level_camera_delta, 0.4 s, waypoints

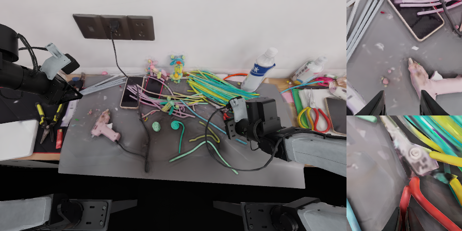R 206 543 250, -23 79 57, 94 2 35, 7. L -311 390 283, 31 89 35, 77 -2 -64, 34. Camera 557, -1 89 46, 100 1 0

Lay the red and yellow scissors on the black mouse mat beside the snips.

R490485499501509502493 L633495511501565499501
